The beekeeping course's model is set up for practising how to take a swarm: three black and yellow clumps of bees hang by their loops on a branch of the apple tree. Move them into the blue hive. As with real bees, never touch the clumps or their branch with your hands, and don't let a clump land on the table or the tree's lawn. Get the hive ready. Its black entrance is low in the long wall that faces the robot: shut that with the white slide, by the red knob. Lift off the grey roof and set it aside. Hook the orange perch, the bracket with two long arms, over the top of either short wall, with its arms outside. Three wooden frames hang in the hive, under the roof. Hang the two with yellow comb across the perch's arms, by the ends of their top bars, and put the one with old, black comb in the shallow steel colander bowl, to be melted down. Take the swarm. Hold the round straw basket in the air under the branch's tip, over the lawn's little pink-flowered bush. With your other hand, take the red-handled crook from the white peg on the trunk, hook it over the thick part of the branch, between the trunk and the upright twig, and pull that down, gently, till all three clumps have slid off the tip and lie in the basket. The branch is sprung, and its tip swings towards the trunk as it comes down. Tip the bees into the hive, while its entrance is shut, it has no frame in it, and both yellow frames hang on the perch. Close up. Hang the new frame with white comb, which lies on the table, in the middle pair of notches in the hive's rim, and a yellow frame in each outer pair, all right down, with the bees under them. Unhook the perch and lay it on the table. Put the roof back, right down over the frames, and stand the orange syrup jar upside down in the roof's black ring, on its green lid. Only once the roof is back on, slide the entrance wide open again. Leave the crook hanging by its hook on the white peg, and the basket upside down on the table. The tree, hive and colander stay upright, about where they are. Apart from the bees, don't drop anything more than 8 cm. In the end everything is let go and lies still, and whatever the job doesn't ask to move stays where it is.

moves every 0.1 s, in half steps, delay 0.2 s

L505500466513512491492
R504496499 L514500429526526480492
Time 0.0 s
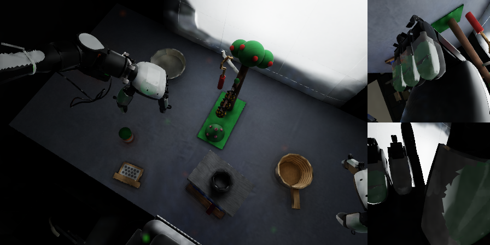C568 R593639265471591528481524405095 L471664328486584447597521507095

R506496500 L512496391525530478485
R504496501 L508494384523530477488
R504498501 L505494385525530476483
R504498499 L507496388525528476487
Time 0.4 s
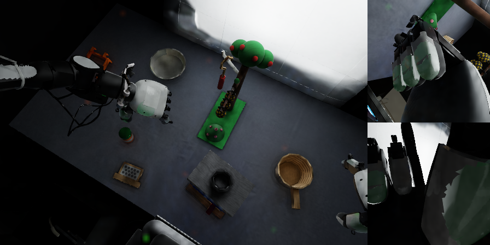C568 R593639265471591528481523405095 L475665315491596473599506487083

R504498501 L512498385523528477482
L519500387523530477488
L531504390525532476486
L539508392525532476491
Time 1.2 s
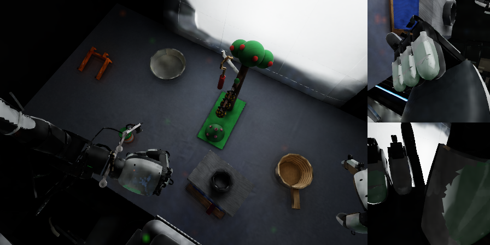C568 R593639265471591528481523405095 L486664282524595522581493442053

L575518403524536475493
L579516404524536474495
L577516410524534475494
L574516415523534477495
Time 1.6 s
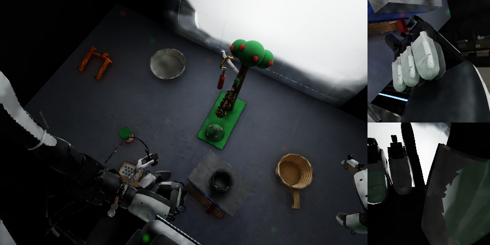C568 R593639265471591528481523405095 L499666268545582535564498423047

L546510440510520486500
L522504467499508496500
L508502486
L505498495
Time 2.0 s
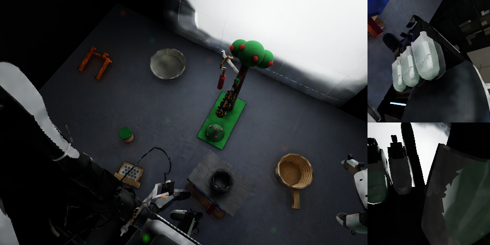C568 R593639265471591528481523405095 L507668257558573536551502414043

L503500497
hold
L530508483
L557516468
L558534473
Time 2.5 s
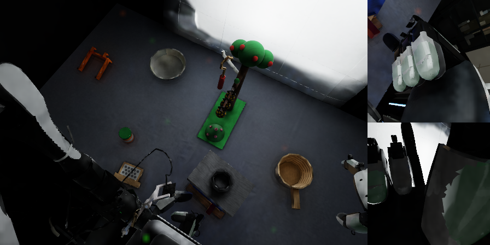C568 R593639265471591528481523405095 L509669257558573536551502414043

L547548482
L529548494
L519542499
L511524497497500497469
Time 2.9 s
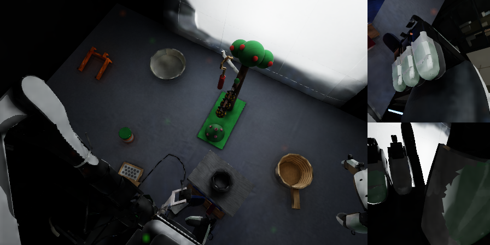C568 R593639265471591528481523405095 L518676255558573536551502414043

L504514501498498499469
L500506500499498502479
L499502498499500502492
hold
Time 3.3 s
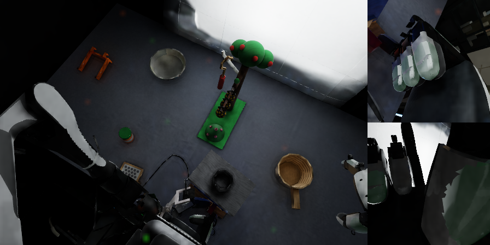C568 R593639265471591528481523405095 L519679255559573536551501414016

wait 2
L487500511
L473500522
L462504531
L459504534
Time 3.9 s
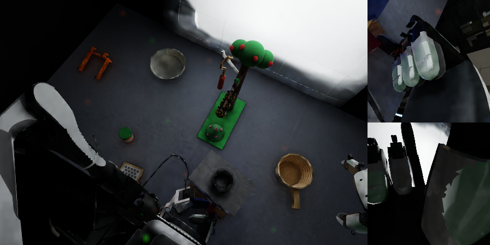C568 R593639265471591528481523405095 L517679257559573535551500414016

L459504536
L459502536
L473502523
L486502513
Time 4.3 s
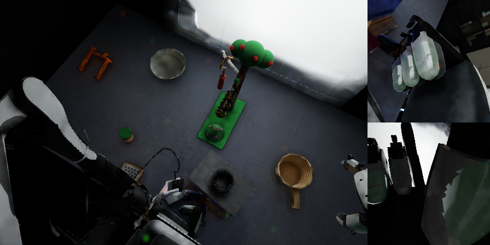C568 R593639265471591528481523405095 L511679262559573535551500414016

L495502505
L495502505
L495502505
L495502505
L497502503
hold
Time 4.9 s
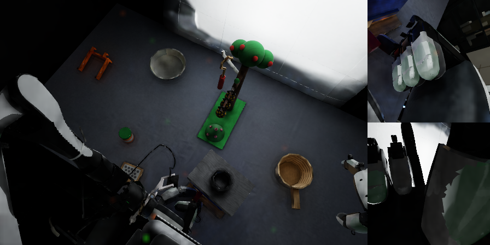C568 R593639265471591528481523405095 L509679263558573535551500414016

hold
hold
L500500500500500500521
L500500500500500500521
L500500500500500500514
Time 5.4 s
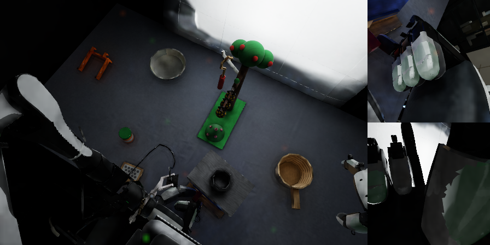C568 R593639265471591528481523405095 L509679263558573535551500414017

L502500499501500498510
L503500497500500500507
L501500496498500499506
L501498498498500499505
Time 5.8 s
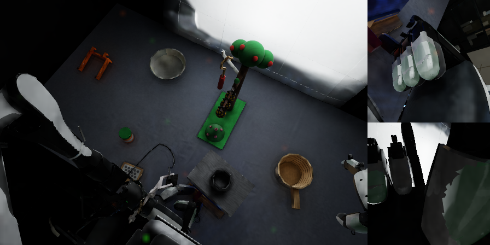C568 R593639265471591528481523405095 L509679264558573536551501414027

L502500501500500500505
L494476492500500500505
L486454484500500500505
L484434468496500501509
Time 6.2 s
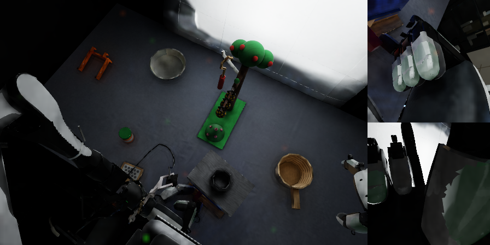C568 R593639265471591528481523405095 L509679263557574536552501415027

L484430462491498504508
L487424449486494506516
L493418438483492510515
L507406444483490510525
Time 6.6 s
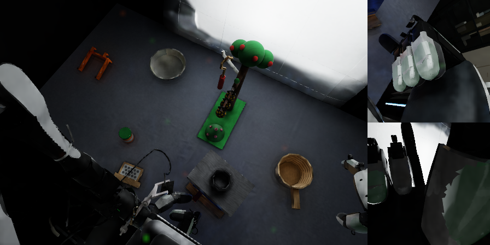C568 R593639265471591528481523405095 L506666255556576532552497415033

L521398456486488506522
L537402496497486503528
L549410526504484501522
L552434565511480499519
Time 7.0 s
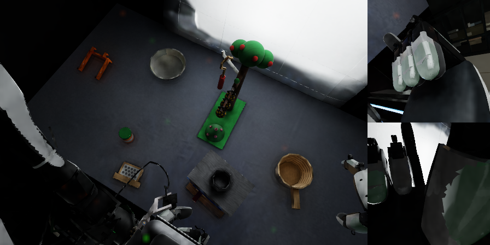C568 R593639265471591528481523405095 L510648245550582528559491420053

L551456585511478497513
L547482598512478501510
L545496606512478503507
L533518582510484503506
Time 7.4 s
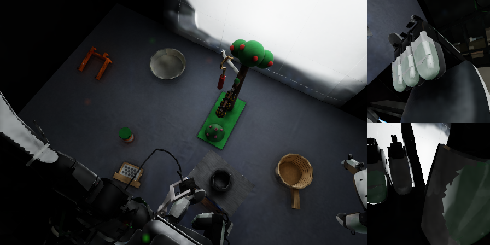C568 R593639265471591528481523405095 L520639259546579540569496428066

L522534554506490500505
L511530520499496502505
L506514502498500501505
L503502497498500499505
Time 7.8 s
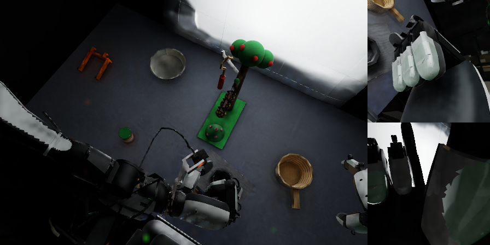C568 R593639265471591528481523405095 L524643273541578548575501434067

L502500499500500500505
L501500498500500500505
L501500498500500500505
L500500500500500500505
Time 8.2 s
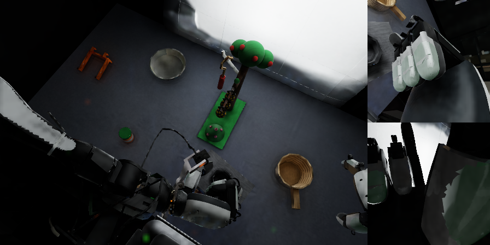C568 R593639265471591528481523405095 L525644272541578547575501434067

L500500500500500500505
L498514499500500500505
L499530498
L499538498
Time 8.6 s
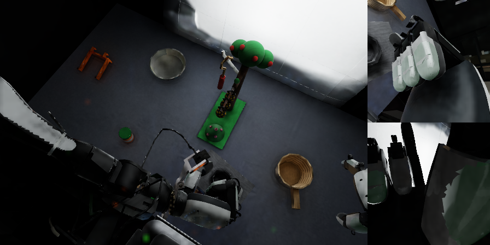C568 R593639265471591528481523405095 L525644272541578547575500434067

L499536496
L501522496500502500462
L501508496500502500462
L501502498500500500474
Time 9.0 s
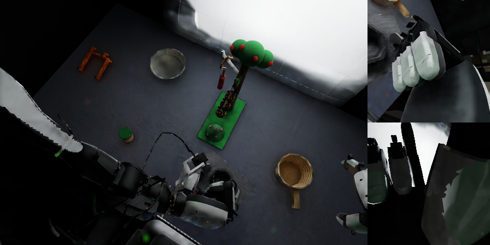C568 R593639265471591528481523405095 L524650272540578547575501434061

L500500500500500500486
L500500500500500500486
L500500500501500498486
L500480500
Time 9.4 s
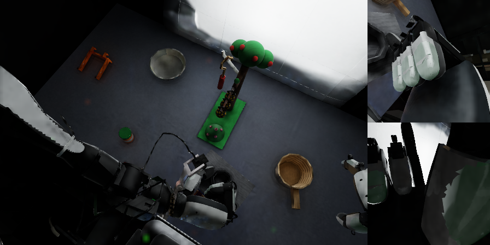C568 R593639265471591528481523405095 L524650271541578547575501434050

L500460500
L499444502
L499436502
L473456538
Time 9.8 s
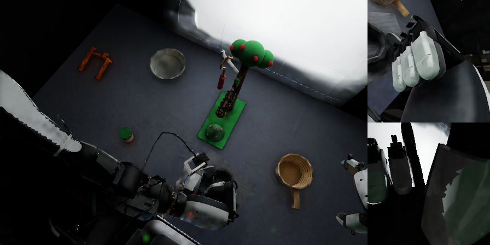C568 R593639265471591528481523405095 L524645271540579546575501434050

L448478575502496499490
L427486610515496498490
L418490631517494499490
L416494630515492498490
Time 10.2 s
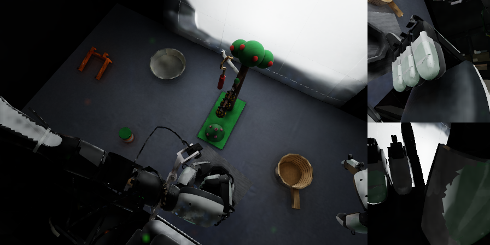C568 R593639265471591528481523405095 L518641277540582541575497434050

L415500626511492499490
L418516616506494500490
L421526611506496500490
L426544600504496501490
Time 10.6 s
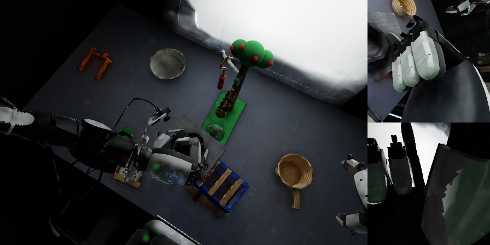C568 R593639265471591528481523405095 L503642298540579546577499436050

L431556591
L435568584500496500490
L441574577
L442578573
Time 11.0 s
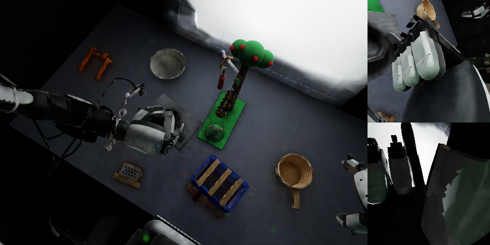C568 R593639265471591528481523405095 L487653319538578550578501438050

L445580572498498499490
L455580558
L465578542
L485562517
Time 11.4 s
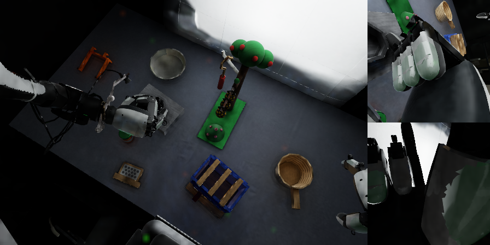C568 R593639265471591528481523405095 L477665332537578551580502439050

L499548498
L505526491
L504510493
hold
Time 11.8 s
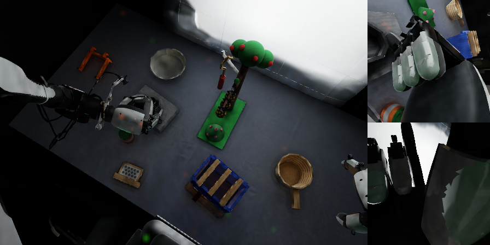C568 R593639265471591528481523405095 L475674334538578550579501439050

hold
hold
L500500500500500500528
L500500500502500501528
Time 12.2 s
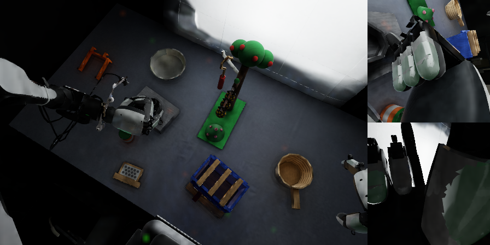C568 R593639265471591528481523405095 L475674334538578550579501439050

L500500500500500500520
L500500500500500500513
L500500500500500500509
L500500500500500500507
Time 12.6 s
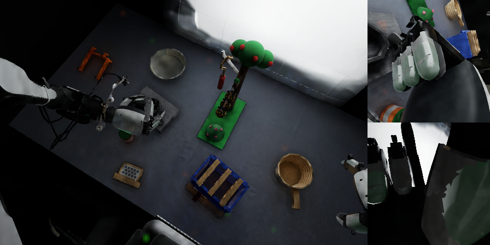C568 R593639265471591528481523405095 L475674334538578550579501439065

L500500500500500500506
L500500500500500500505
L500500500500500500505
L501472502500498500505
L503446505501496498505
L525428528496482484507
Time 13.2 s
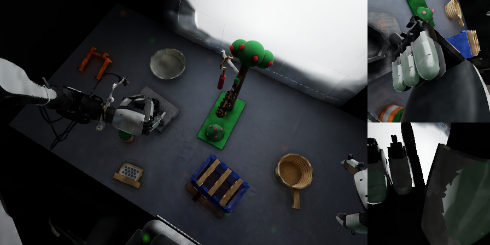C568 R593639265471591528481523405095 L475673334537578550579501439067

L545420554494466471506
L548426565491456466508
L540436565486456467507
L525446565484456468508
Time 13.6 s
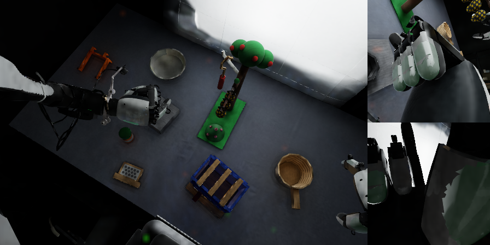C568 R593639265471591528481523405095 L482660342540575554589485456069

L514452568484454468507
L502460567484454468508
L496466565481454470508
L487474561479456471509
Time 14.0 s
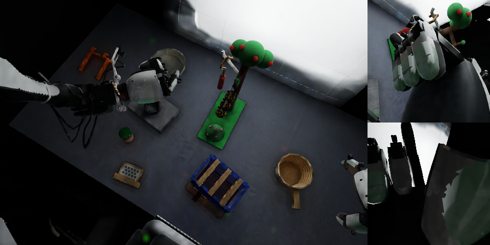C568 R593639265471591528481523405095 L485650355538572558592462488072

L482480557477456471507
L474486555477456471508
L469492552477458471507
L464500546477458471508
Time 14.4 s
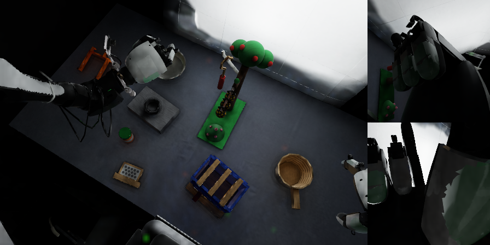C568 R593639265471591528481523405095 L479646369534574558578443526078

L461504543477458471507
L456510538476458468508
L453512535475458470507
L450516532475458470508
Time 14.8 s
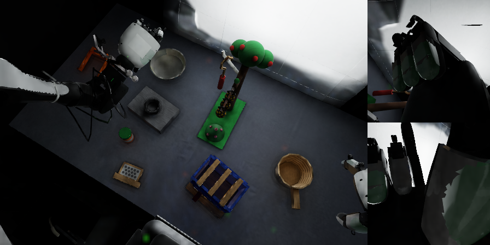C568 R593639265471591528481523405095 L472647376534576556556437553081

L449518527476458468507
L447522520476458468508
L448524516476458468507
L447526512478458469507
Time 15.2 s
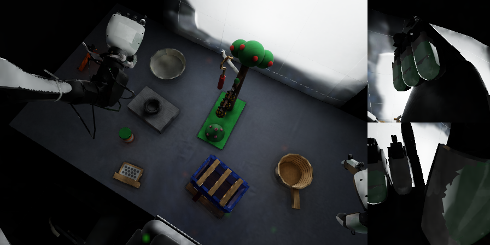C568 R593639265471591528481523405095 L461651381534578552524439576085

L445528510480458469506
L446530506480458469506
L448530502480458467506
L449528498481458465505
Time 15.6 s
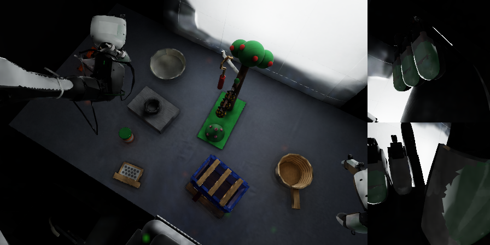C568 R593639265471591528481523405095 L449657382536578550483453586088

L447528496483456466505
L450526494484456467500
L450526494486456467500
L452524493486456467500
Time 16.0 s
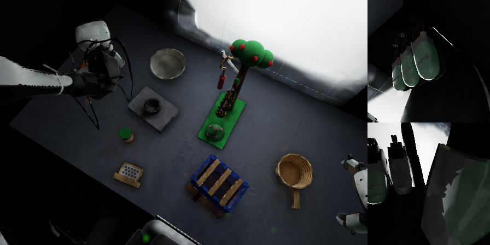C568 R593639265471591528481523405095 L440663381539576552452469582089

L450522492488456468500
L445516497493454467500
L437512501496452470500
L445522505498462479500
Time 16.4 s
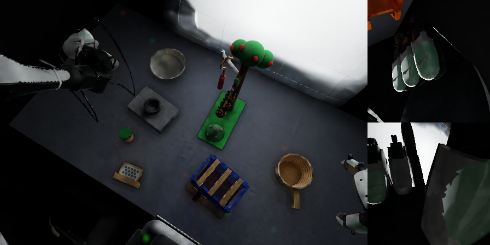C568 R593639265471591528481523405095 L431668379540571557424491564089

L457532507500472485500
L478526504500486494500
L499518498
L505508497
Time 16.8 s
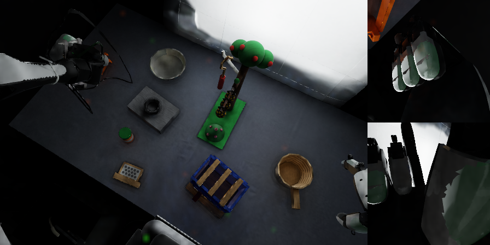C568 R593639265471591528481523405095 L421671380534567566411500546089

L502504499
hold
hold
L501518502
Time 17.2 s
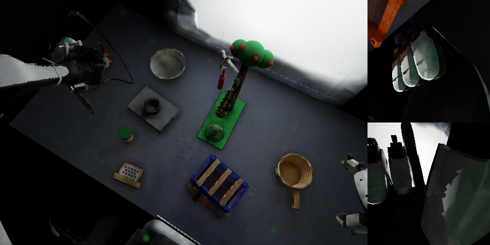C568 R593639265471591528481523405095 L422673380534567565411500546089

L501536504
L504546501
L507548496
L508534494498502499475
L505518495498500499475
